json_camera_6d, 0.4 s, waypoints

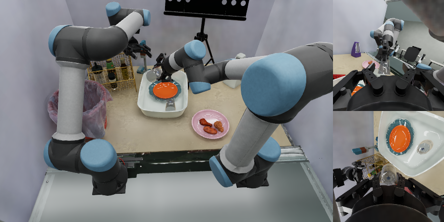R -42 -187 989, -54 14 83, 25 97 0, 48. L -115 -272 1013, 60 66 -46, -75 25 -61, 84. Camera 867, -1 -67 -75
{"right": {"position": [-0.042, -0.187, 0.989], "rotation": [0.805, -0.213, 0.553, 0.254, 0.967, 0.003], "gripper": 0.048}, "left": {"position": [-0.115, -0.272, 1.013], "rotation": [0.289, -0.710, -0.643, -0.748, 0.251, -0.614], "gripper": 0.084}}

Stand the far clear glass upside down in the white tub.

{"right": {"position": [-0.062, -0.116, 1.065], "rotation": [0.858, -0.307, 0.412, 0.475, 0.781, -0.406], "gripper": 0.008}, "left": {"position": [-0.115, -0.272, 1.013], "rotation": [0.290, -0.709, -0.643, -0.749, 0.250, -0.614], "gripper": 0.085}}
